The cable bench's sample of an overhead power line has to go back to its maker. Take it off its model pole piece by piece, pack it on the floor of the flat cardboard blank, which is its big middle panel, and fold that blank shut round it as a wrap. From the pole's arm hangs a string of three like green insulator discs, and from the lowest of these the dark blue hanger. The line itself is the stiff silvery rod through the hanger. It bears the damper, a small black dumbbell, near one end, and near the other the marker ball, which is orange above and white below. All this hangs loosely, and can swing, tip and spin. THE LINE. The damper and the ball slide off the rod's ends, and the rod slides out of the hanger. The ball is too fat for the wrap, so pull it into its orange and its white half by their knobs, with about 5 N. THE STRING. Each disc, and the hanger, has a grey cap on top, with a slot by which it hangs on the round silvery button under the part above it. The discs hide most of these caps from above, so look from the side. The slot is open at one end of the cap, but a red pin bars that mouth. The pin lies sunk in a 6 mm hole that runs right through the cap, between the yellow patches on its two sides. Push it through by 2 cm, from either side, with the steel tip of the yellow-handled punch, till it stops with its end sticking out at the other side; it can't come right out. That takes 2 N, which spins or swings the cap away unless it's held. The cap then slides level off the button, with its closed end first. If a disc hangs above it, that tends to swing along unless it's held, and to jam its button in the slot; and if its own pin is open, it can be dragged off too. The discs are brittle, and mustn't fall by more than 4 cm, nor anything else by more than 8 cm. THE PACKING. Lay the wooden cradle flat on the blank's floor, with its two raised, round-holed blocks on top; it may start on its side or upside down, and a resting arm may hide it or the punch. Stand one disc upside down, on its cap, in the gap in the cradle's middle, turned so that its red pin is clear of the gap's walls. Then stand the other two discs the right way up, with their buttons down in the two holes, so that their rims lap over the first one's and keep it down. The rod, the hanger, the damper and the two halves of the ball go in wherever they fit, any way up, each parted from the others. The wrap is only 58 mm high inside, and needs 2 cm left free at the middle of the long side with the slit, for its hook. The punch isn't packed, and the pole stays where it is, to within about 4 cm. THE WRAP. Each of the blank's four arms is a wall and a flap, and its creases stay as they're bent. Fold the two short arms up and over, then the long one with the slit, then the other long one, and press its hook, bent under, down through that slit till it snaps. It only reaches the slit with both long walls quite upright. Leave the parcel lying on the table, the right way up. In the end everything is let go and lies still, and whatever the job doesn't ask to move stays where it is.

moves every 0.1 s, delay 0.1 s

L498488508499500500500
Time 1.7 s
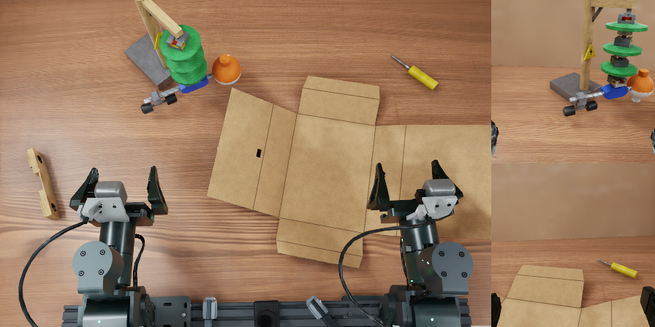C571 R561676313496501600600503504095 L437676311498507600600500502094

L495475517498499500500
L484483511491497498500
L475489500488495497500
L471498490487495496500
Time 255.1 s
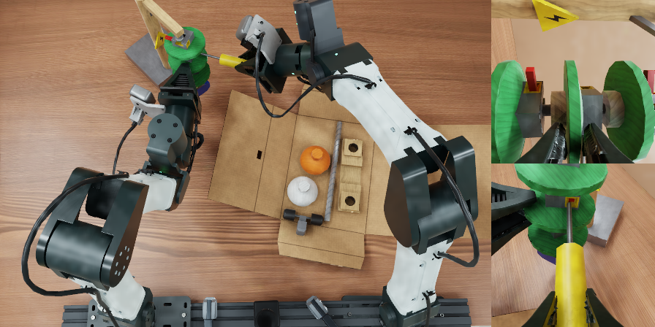C571 R485678364419552528533501594020 L462680364507503600500400503009

R498499504
R498500503
hold
hold
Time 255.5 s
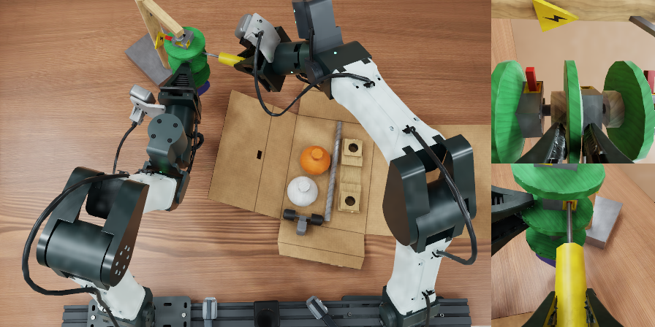C571 R485678364419551528533500594020 L462680364506503600500400503009

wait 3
L502499501
R496500502 L502500501
R492500503
R493500502
R493501502 L502500501
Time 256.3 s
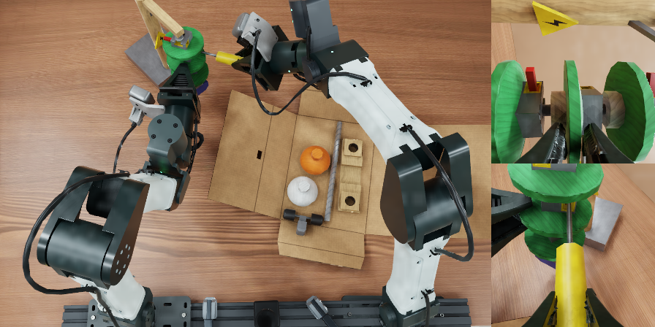C571 R483678365419551528533500595020 L461680364505502600500400502009

R493501502 L503500501
R492501502 L503500500
R492501502 L504500500
R492501502 L504500500
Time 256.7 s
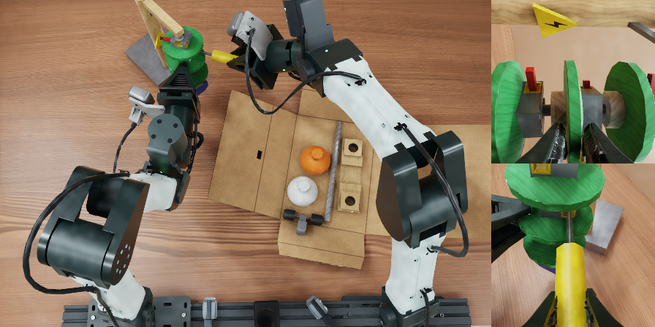C571 R481678366419551528533500594020 L461680364504502600500400502009

R492502502 L504500500
R494502501 L503500500
R497502500 L503500501
R499501500 L504500500
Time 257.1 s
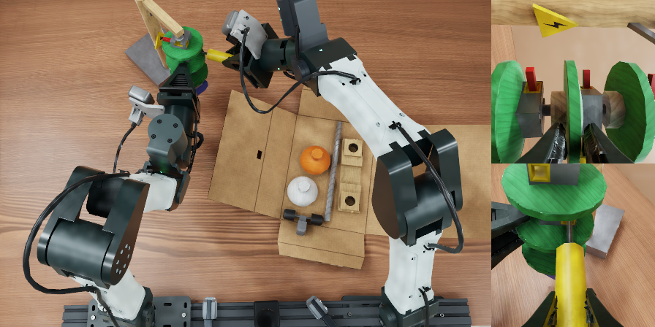C571 R479678366419551528533500594020 L461680364504502600500400502009

L504500500
L504500500
L504500500
L504500500
L504500500
L503500500
L503500501
L503500500
L504500500
L504500500
R501501500499500501490 L504500500
R503501499 L504500500
R505502499497500502490 L503500500
R507502498496499502490 L503500501
R510502497495499503490 L503500500
R513502497494498503490 L503500500
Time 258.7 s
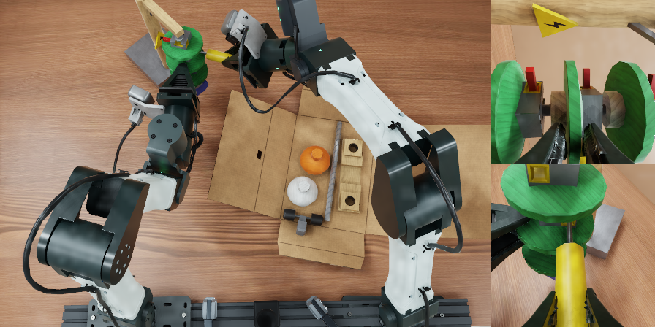C571 R479678366419551528533501594020 L461680364505502600500400502009

R514503496493497504490 L502500500
R514503494493497504490
R512503495494497504490
R513503495494497504490 L498500501
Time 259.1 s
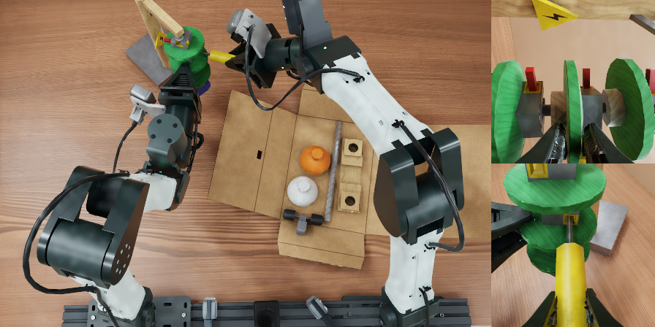C571 R480678366418551525532505595020 L462680364507502600500400502009

R514503495494498504490 L498500501
R513503495494498503490 L498500501
R513503494493498503490 L498500501
R515503494493498503490 L498500501
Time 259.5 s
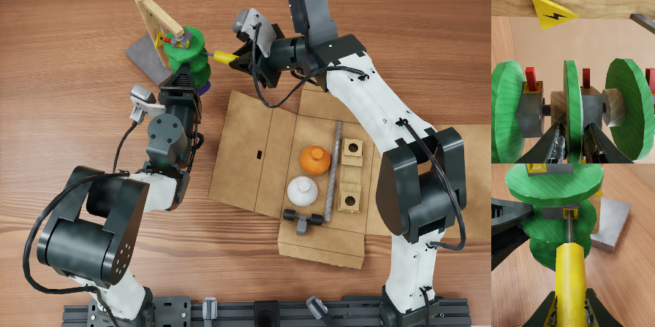C571 R482678365416550523531509595020 L462680364508502600500400502009

R514503494494498503490 L498500501
R511503495495498503490 L498500501
R509503496496498502490 L498500501
R508503496497498502490 L498500501
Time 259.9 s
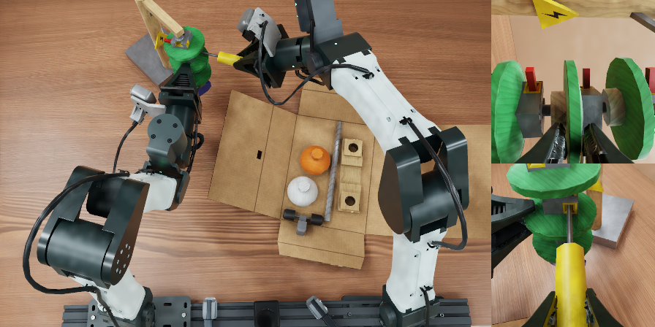C571 R484678365416550521531513594020 L462680364508502600500400502009

R507503496497498502490 L498500501
R507503496497499502490 L498500501
R507503496497499502490 L498499501
R507503496497499502490
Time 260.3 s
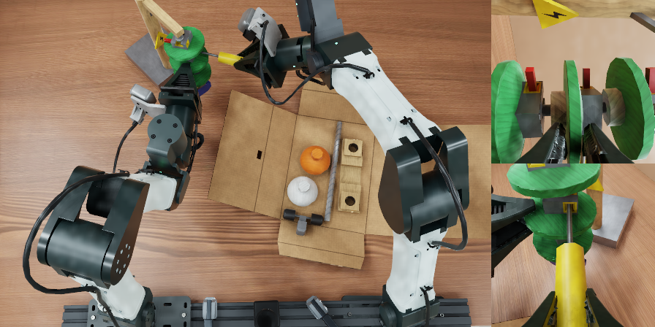C571 R484678365416550520531513594020 L462680364508502600500400502009

R507503496498499502490
R507503496498499502490
R507503496497499502490
R507503496497499502490
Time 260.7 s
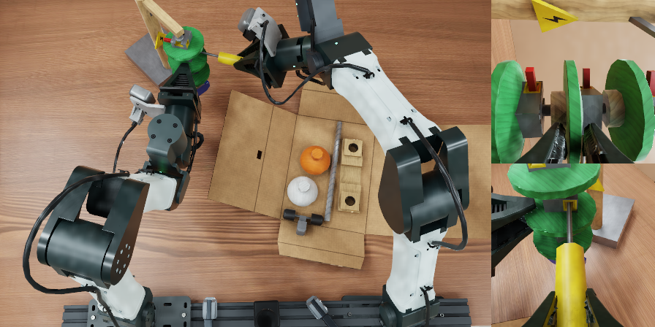C571 R484678365416550520531514594020 L462679364506502600500400502009

R507503496498499502490
R507503496498499502490
R512504495495498503490
R518505493492498504490
R523505491489498505490
R526503491488498506490
R530500490492498506490
R534499489496498505490
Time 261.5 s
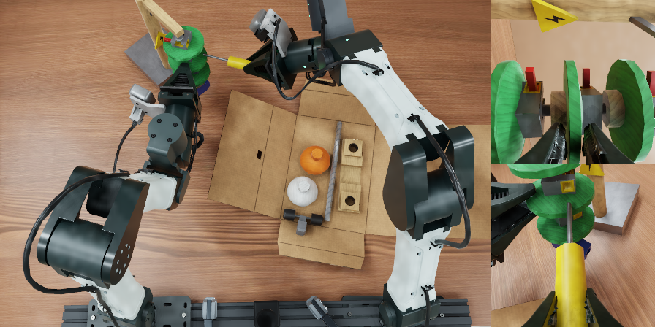C571 R490680363415550515531524592020 L462679364506502600500400502009

R537499487499498504490
R539496484501497503490
R541492489504499503490
R544489495508501503490
